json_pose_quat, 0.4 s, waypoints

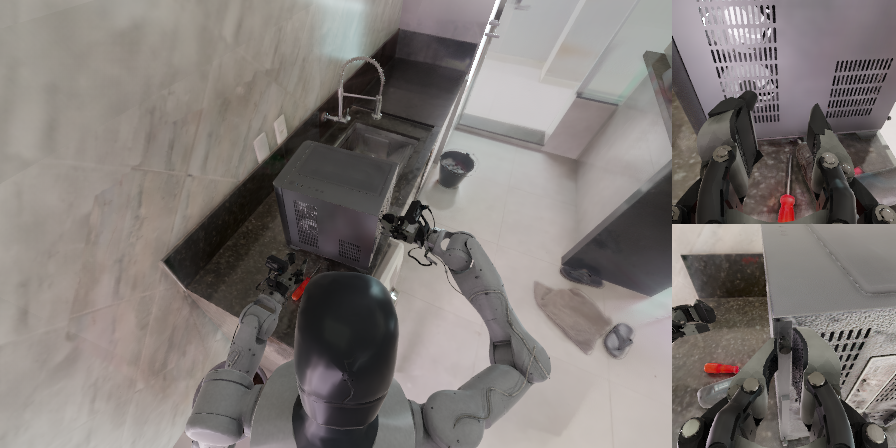R 541 -114 365, 43 90 -5, 90 -43 2, 10. L 468 157 210, 92 -38 6, -38 -92 1, 36. Camera -68 -1 1101, 62 4 -79, 8 -100 1
{"right": {"position": [0.541, -0.114, 0.365], "rotation": [0.365, -0.609, -0.392, -0.586], "gripper": 0.010}, "left": {"position": [0.468, 0.157, 0.210], "rotation": [0.145, 0.674, -0.132, 0.712], "gripper": 0.036}}

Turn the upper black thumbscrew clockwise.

{"right": {"position": [0.541, -0.113, 0.362], "rotation": [0.533, -0.704, -0.182, -0.432], "gripper": 0.002}, "left": {"position": [0.468, 0.157, 0.211], "rotation": [0.143, 0.674, -0.134, 0.713]}}
